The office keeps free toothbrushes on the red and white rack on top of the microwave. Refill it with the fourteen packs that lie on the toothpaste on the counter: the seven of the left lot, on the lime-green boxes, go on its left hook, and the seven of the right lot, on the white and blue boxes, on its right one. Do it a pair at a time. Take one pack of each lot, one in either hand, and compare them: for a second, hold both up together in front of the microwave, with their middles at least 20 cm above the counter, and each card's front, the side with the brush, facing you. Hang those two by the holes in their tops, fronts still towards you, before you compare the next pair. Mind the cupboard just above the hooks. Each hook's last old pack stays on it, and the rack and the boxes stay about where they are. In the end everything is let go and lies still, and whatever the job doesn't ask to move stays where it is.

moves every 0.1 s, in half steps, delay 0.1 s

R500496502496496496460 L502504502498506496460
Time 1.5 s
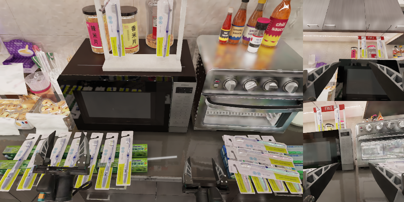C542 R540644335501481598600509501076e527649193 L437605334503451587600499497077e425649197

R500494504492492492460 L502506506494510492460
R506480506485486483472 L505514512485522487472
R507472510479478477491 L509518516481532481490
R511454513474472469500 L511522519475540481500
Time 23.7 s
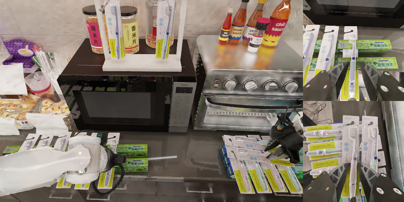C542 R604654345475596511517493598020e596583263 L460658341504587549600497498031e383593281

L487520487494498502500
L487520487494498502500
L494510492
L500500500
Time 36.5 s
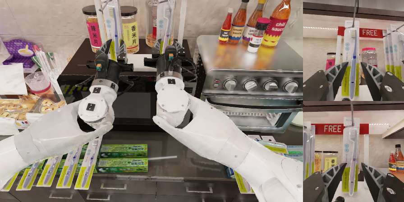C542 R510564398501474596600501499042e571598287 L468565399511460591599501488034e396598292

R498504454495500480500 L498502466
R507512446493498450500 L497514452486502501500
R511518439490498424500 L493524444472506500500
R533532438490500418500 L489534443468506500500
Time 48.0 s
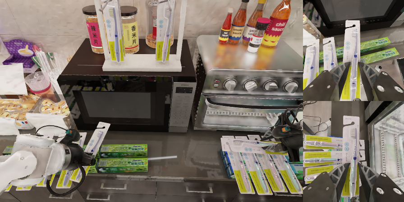C542 R591639347470585544510457590020e605584240 L443646339523580556595496468020e366592253

R388462502541518516490 L520462503531524488490
R384468498539518520490 L523460509535520486490
R384470500537518520490 L525462511535520484490
R390476498531520522490 L527462515537516482490
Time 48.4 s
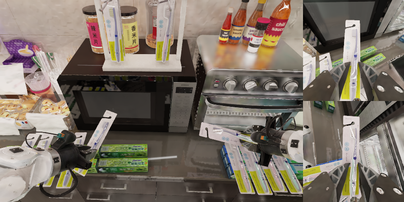C542 R572631349470565570528436572020e607586226 L448637341538562568588497453020e364588243

R392478500531520526490 L525462519537510482490
R402480501530520528490 L527464519537504484490
R406482499526518529490 L525464523537502482490
R408480503524518531490 L529466522537498482490
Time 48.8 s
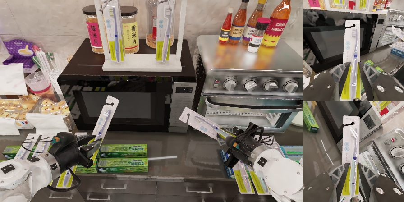C542 R553625351474540588552429548020e607587224 L453627346549534580585500448020e364588241

R410482505524518533490 L527468527537492482490
R414482507522516537490 L531468524535488482490
R414482505522516541490 L527470527535484482490
R416478509522518545490 L527472523533478484490
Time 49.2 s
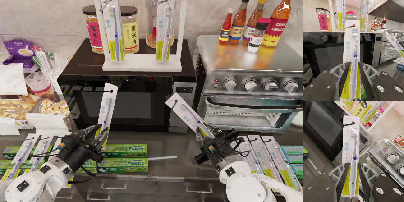C542 R537619353481516597575439525020e605589238 L459619352545503589589503455020e366595249

R414480509521516549490e460554614 L525476521527474487490
R417476513519518553490e446570611 L527476519523474489490
R423474516517520559490 L525478517522472491490e557582559
R433474514515514553490 L521484513516474493490e557574545
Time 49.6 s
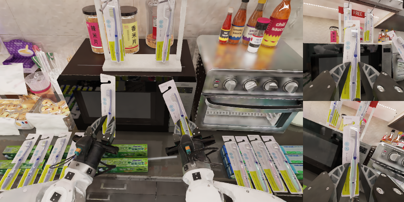C542 R521614355493496600595469505020e597598260 L463613356526480594596503474020e374608263

R449480513510512544490 L515484511512476493490
R468486510508510530490e452556533 L508488508510484495490
R476492505505506520490e467550512 L508496504506490498490
R494500504501504510490
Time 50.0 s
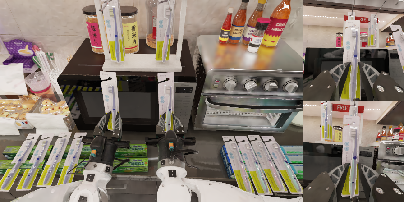C542 R511611357505488599600497495020e585609272 L466610359510471595599500490020e383619270

R496496502
R500496502
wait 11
R498482502504496500490 L496482502502502498490
R498466504508494500490 L492466502504502496490
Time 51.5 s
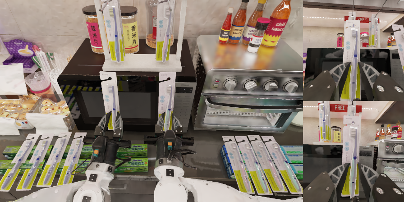C542 R510610357504487599600499496020e584611272 L466610359510471595599500490020e384619271

R498424506516490499490 L486424505512506491490
R494394506524484499490e521490481 L486394505517510489490
R498374502526486499490e519492481 L492374502517512489490e484476493
R502378500520490499490 L504374500516514491490e488482497
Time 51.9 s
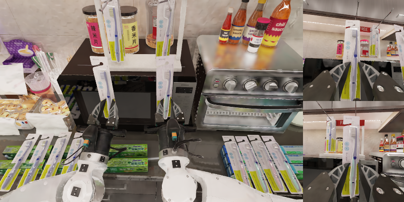C542 R509593359495475597600498505020e587608271 L464594360513463592599496485020e381615271

R500380502512494501490 L510380503512510497490
R500386506 L515390509506506502490
R498410508498500502490 L513412509502502504490
R498428508494500504490e485490521 L511430509498498506490
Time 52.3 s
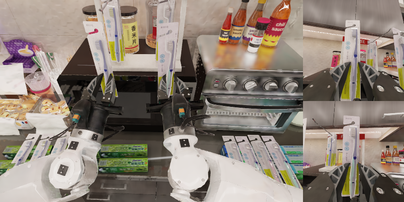C542 R509571360492470595600498508021e588603271 L465571362517458589598496479020e380610273

R498454504494502504490e485502517 L508454508498498506490
R500472502 L504466504500498502490
R498490502 L502488502e508506506
R500494502 L502492500
